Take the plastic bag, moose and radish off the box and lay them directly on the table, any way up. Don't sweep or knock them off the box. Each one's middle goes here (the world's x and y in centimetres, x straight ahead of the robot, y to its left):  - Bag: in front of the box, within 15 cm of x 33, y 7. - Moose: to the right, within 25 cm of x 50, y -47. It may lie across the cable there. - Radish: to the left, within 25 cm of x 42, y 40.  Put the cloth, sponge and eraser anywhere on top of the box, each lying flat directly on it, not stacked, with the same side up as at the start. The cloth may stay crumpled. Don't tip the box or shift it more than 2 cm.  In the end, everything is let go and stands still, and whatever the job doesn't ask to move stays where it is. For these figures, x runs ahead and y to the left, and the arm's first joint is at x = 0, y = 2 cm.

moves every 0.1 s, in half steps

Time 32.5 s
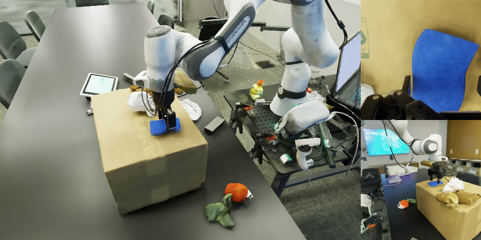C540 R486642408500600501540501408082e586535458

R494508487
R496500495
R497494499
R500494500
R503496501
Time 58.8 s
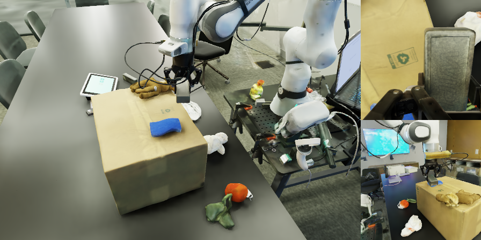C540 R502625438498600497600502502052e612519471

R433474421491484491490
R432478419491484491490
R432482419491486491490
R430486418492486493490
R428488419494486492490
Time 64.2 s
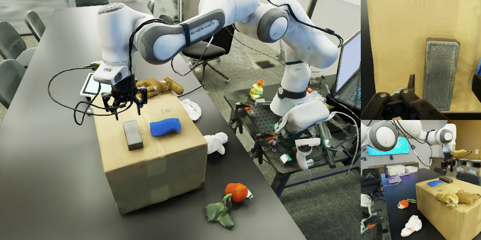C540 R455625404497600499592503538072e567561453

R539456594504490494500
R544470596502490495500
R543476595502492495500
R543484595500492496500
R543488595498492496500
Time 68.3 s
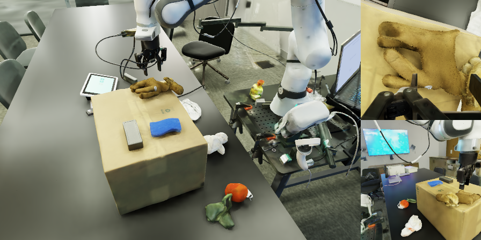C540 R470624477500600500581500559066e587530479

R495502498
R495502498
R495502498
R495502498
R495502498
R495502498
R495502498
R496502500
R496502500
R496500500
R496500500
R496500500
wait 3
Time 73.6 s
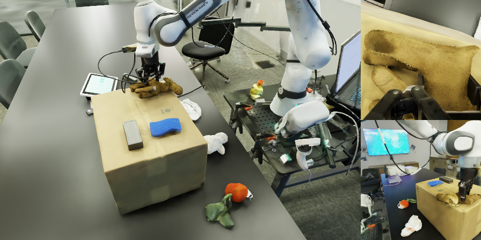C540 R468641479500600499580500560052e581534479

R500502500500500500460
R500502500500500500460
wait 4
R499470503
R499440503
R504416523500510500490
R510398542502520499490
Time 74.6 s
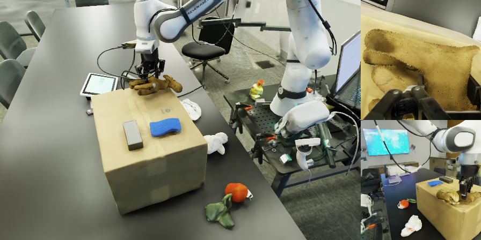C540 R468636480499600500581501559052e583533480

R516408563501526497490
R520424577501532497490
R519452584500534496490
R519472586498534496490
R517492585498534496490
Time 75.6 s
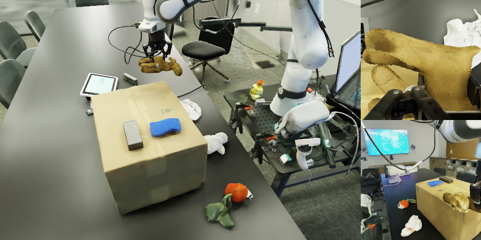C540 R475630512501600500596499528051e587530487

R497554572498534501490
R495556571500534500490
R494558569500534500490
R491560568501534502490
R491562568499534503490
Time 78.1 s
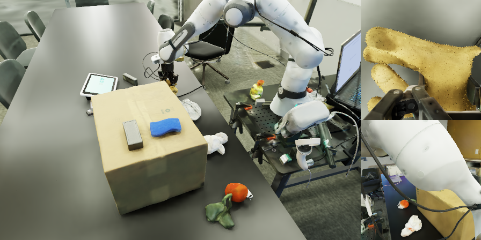C540 R483695563501600499582498443051e564565509

R474544514503514503490
R477542513503512501490
R477530513503510501490
R476524511503506501490
R476520511
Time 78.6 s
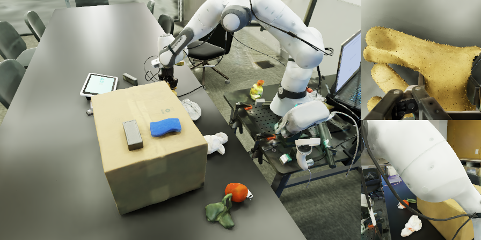C540 R482701563501600499580498440050e563569510

R478520510
R478522510
R480524509
R479524507
R479518507
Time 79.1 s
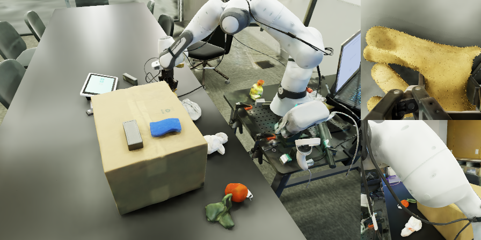C540 R482705564501600499580498440050e562572510

R478512505
R477506506
R478504505501504502515
R478504505501504502515
R480504505501504502515
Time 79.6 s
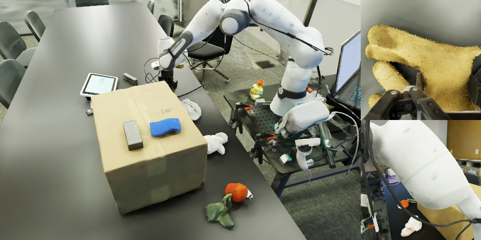C540 R482705564501600499579499439055e562573510

R482504504501504502510
R490504502
R496504500
hold
hold
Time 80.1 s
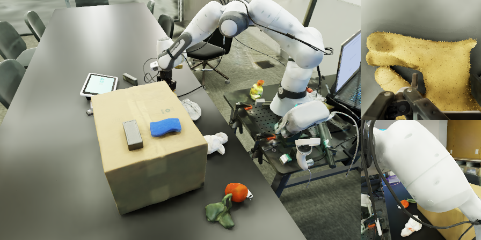C540 R479706565500600500578500438065e561575510

hold
R504498498
R504498498
R504498498
R504498498
R502496499
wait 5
R502466499
R502434499
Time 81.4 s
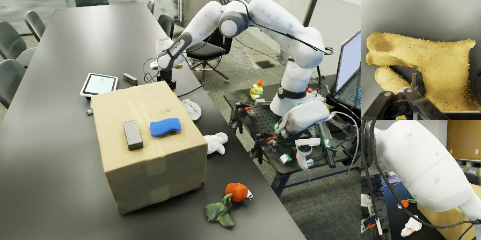C540 R479705565500600500578500438065e561574510

R510406489500486500500
R520386477500470500500
R543394460499458498500
R563408445499452498500
R577428432498450496500
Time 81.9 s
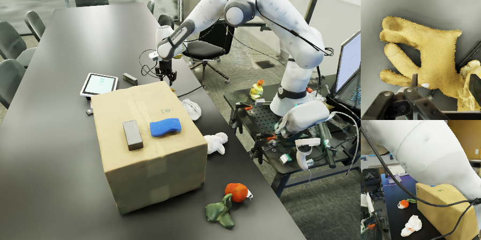C540 R480688562499600500587500451065e565561507

R583444422501450497500
R584458420502450499494
R584466420503450501494
R584476420503448503493
R582480421503448503500
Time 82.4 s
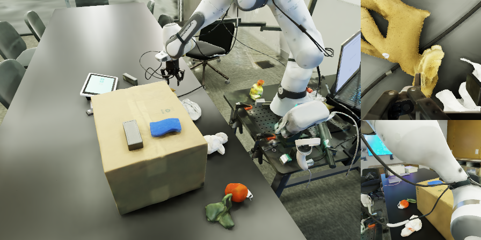C540 R492683549502600498597498476058e573547503

R582486421503448503500
R581490421502450504500
R580494424502450505500
R578498425502450505500
R577500428502448505500
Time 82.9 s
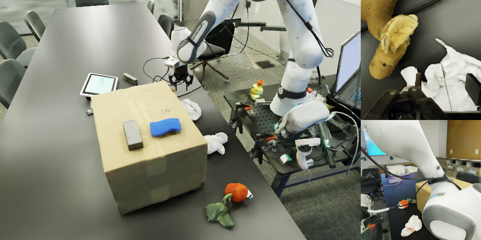C540 R504684535502600498600498502057e579539499

R575502428502448505500
R556496450502460505500
R552494454502464505500
R545494460502466505500
R543494460502466505500
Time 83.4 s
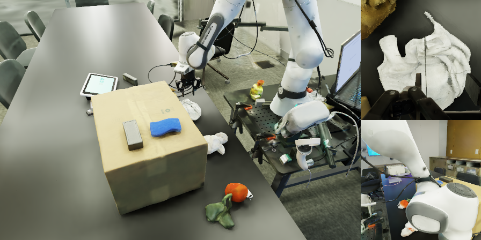C540 R513687525503600498597498522057e583535496

R535494471502472505500
R532492474502474505500
R528492479503476507500
R524492480503478507500
R522492481502480505500
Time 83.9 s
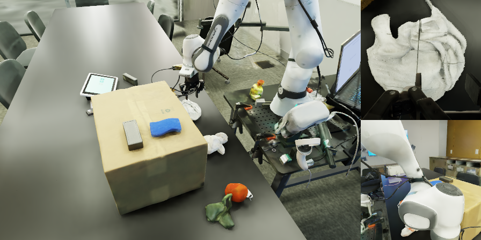C540 R517688521502600499595498532057e584534495

R520490482502480505500
R519490483502480505500
R519490483502480505500
R517490484502482505500
R515488489502484505500
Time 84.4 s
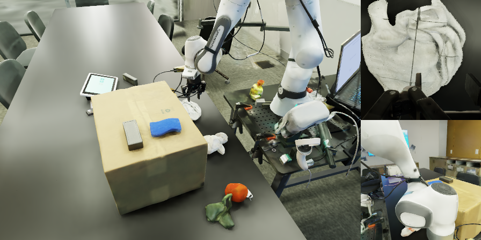C540 R520689518503600499593498537057e585533495

R510488493502488505500
R507486497502488505500
R505486498502490505500
R505488498502490505500
R505488498502490505500
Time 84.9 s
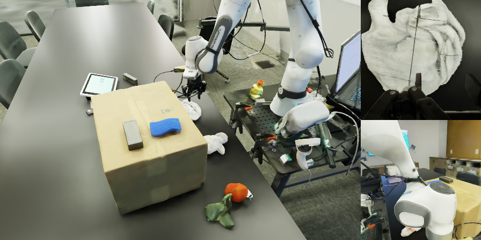C540 R520688518502600499592498539057e585533495

R505488498501492506500
R504490498500494504500
R502494499
hold
hold
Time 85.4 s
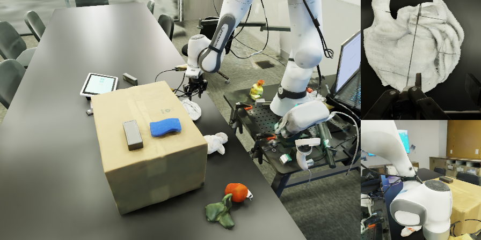C540 R521686517500600500591500542057e588531495

R497504499
R497504499
R498504501
R498504501
R498504501
R498504501
R498504501
R498504501
R498504501
R498504501
R498504501
R498504501
R498504501
R496502502
R496502502
R496500502
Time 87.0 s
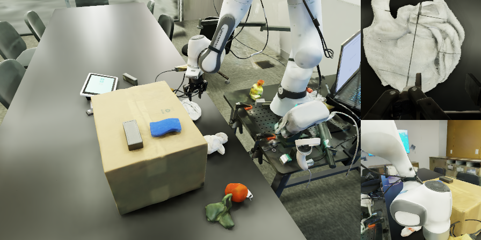C540 R521687517500600500591500542057e587531495

hold
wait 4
R502522504
R502542510
R501564511
R501574511
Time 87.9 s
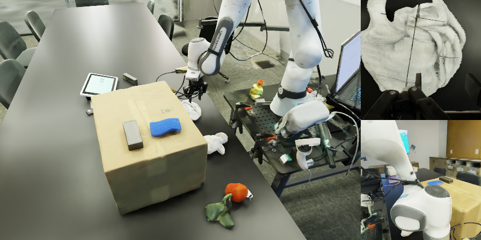C540 R521692518500600500591500542057e584534497

R497560508
R496554506
R495544504
R495538504
R495532504
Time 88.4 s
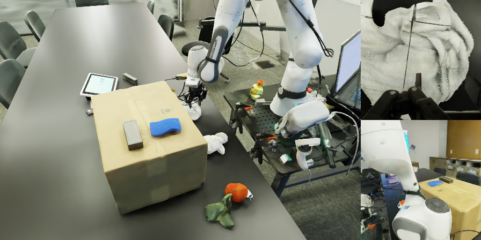C540 R521701519500600499591500541057e578540500

R497524503
R496520502
R498520501
R499524503
R501526502
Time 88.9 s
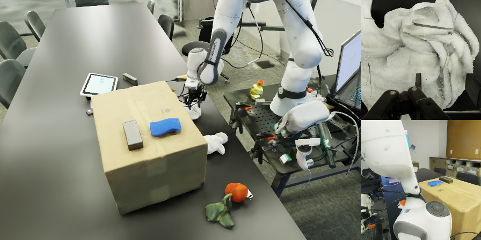C540 R521704519499600499591501540057e576542501

R501528502
R503524501
R504522500
R504522500
R504522500
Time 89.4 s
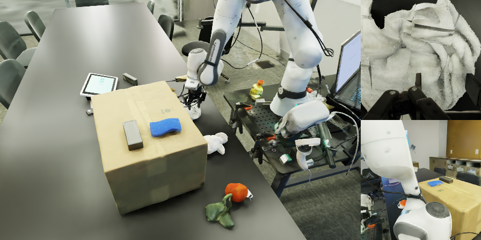C540 R520704519499600499591501540057e576543501

R504522500501496497460
R504520500501496497460
R506522499501496497460
R513524499500496496460
R514524496500496496466
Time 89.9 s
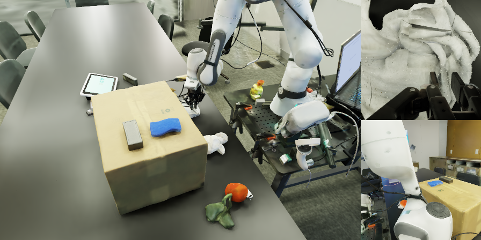C540 R520704520498600500591502540019e576543501

R512522492500496496477
R509520491500494496484
R509520491500496496484
R509518491500496496485
R509518491
R509518491
R509518491
R509518491
R509518491
R509518491
R509518491
R509518491
R509518491
R509518491
R509518491
R509518491
R509518491
R509518491
R509518491
R509518491
R509484491
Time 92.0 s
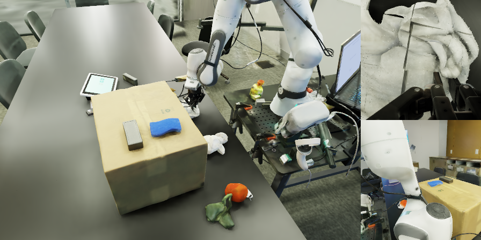C540 R520705520499600500591501541015e576543501

R509452491
R505406496500506496490
R504364498500516496490
R495334509500532496489
R490320516501544497491
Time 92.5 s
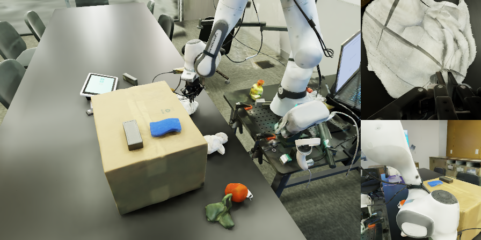C540 R516690522499600500594501533009e583536498

R481322522499550498491
R472330521499554498491
R458340515498556496491
R447348509498556496491
R434356495498556496491
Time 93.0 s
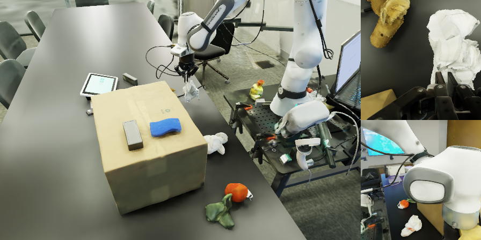C540 R507661528499600501600501500009e595526493

R425360486497556497491
R420364475497556497491
R418368465498556496491
R416372455498556496491
R413376445498556496491
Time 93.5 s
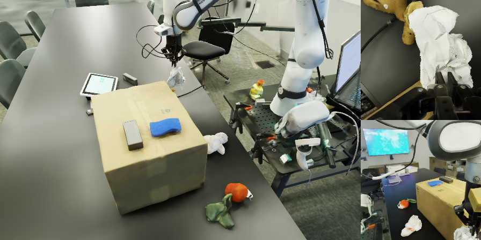C540 R491637525498600500594502467009e596525490

R415386440498554496491
R416398437498552496491
R424420440499546494491
R430436444499542494491
R438448445499538494491
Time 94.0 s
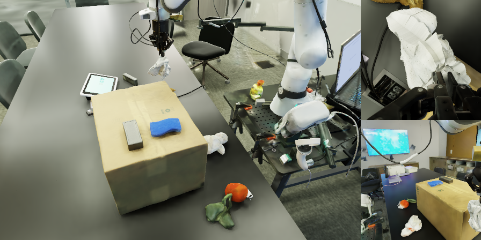C540 R477619513498600500581502441009e592527487

R439452444499538494491
R444454440500536496491
R444452435502536495491
R448456429502536495491
R448458425502536495491
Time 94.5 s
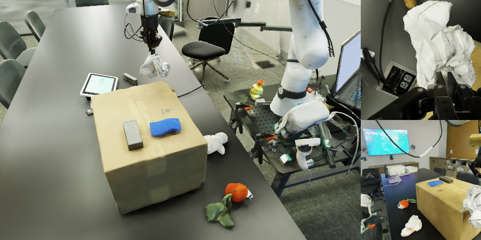C540 R467612502498600499566500425009e586531485

R452464423502536495491
R453470420502536495491
R460482417502536495491
R465490415503536497491
R478508413503536497491
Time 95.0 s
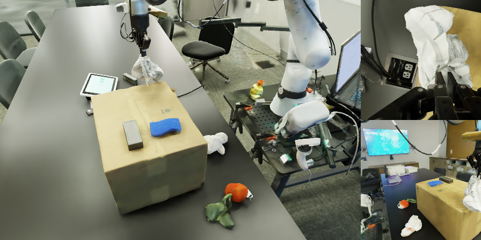C540 R460608488499600498551499414009e580535482

R490520415503536497491
R501534420505526496491
R507544424503516497491
R509552428504510498491
R512558431504506500491
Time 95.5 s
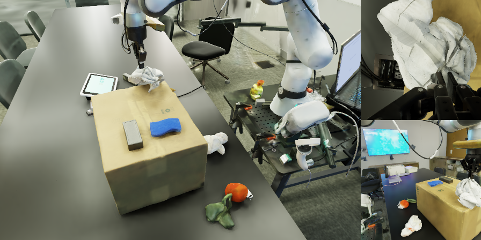C540 R459614473500600498539498408009e578538477

R517562431504506500491
R519562430
R520560429
R520558429
R520556427
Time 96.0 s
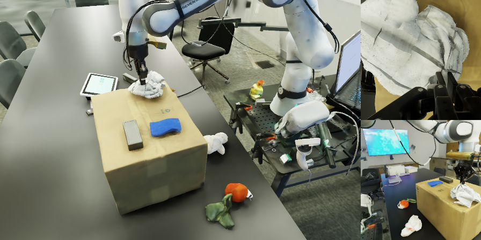C540 R461628458501600498538498407009e577539472

R520552429
R516536449
R516528453
R513520457
R514518458
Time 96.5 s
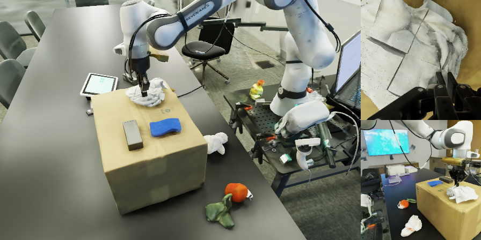C540 R463634449501600498538498407009e577540469

R513516461
R512512464
R510508469
R510504474
R509504476
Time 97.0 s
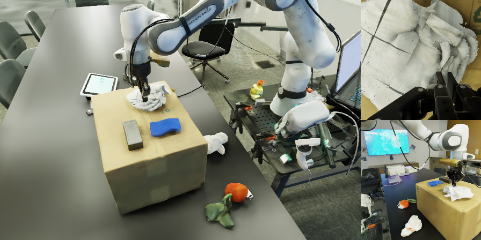C540 R464636443501600498537498407009e577540467

R510504478
R509504476
R508504479
R509502485
R507502490
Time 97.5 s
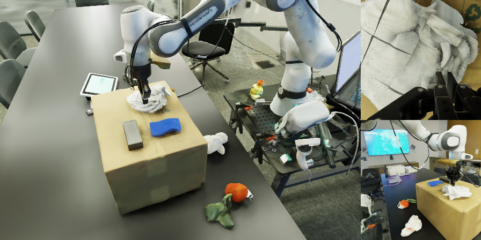C540 R465637440501600498537498407009e577540466

R506502493504500500536
R506502495504500500536
R506502495504500500535
R505500496503502501525
R505500496503502501516
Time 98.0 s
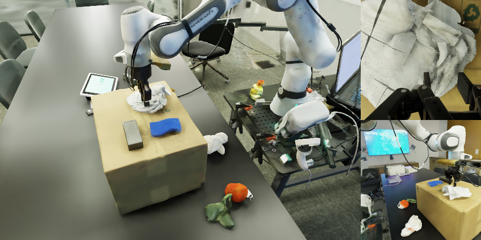C540 R465637439501600500537499407041e577540466

R504500500503500501505
hold
R503498503
R503496503
R503496503
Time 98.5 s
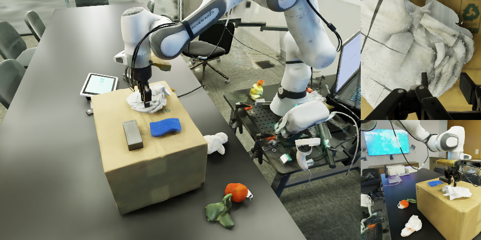C540 R465638439500600500537500407044e577540466

R503496503
R503496503
R503496503
R502496504
R501498502
hold
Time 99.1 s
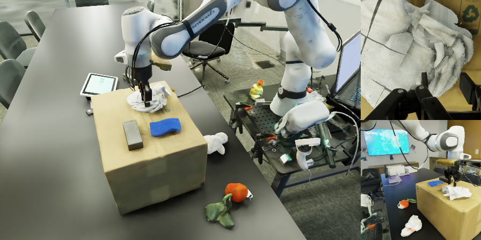C540 R466637439500600501537500407044e577540466

hold
hold
hold
hold
hold
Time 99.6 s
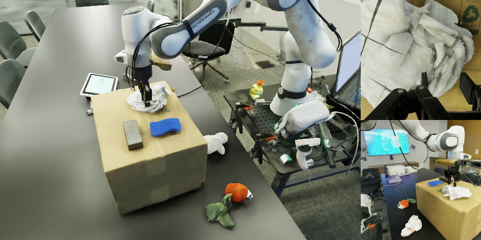C540 R466637439500600501537500407044e578540466

hold
hold
R500466500
R500432500
R516390497499500498512
R533360496499500498512
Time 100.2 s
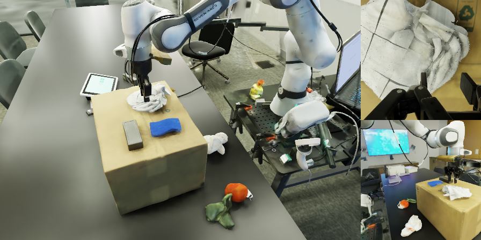C540 R465631439499600501537501407046e579538466

R559352490498500496537
R582356487498500496527
R599374481498500496532
R610392476498502496522
R587432478499502494512
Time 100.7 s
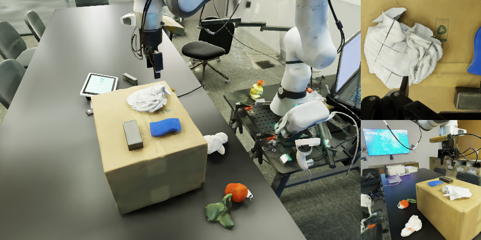C540 R477603437498600501538501407088e593528468

R560466486499502494500
R533494491
R515508495
R510510493
R506506493
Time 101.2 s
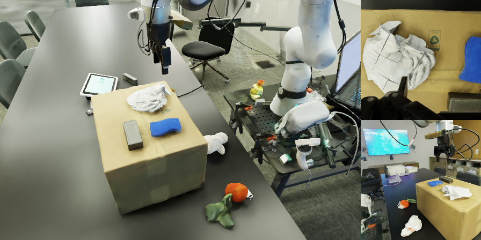C540 R483601437499600501538501407089e598525468

R503502492
R500500491
R498500492
R498498495
R496498495
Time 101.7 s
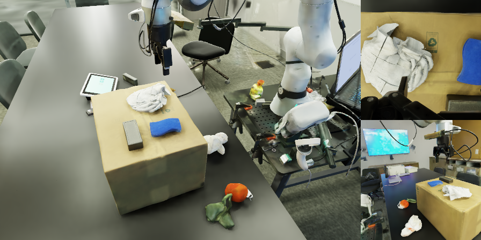C540 R484601436500600501537501407089e598525468

R495498498
R495498498
R494500501
R496500500
hold
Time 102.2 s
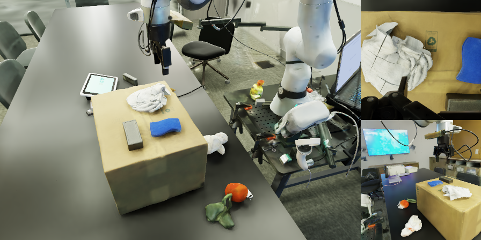C540 R483601436501600500537500407089e598525468

hold
hold
hold
hold
hold
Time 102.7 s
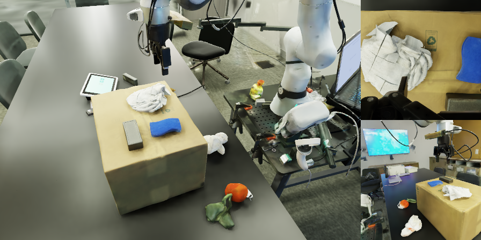C540 R483601436501600500537500407089e597525468

hold
hold
hold
hold
hold
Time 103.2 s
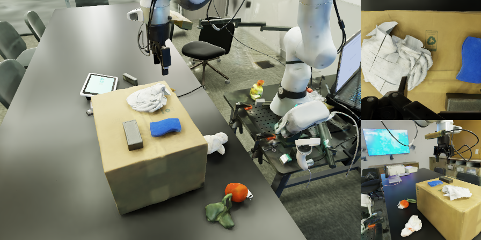C540 R483601436501600500537500407089e597525468

hold
hold
hold
hold
hold
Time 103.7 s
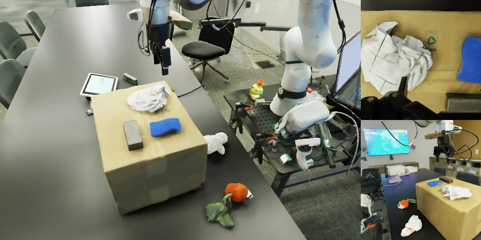C540 R483601436501600500537500407089e597525468

done
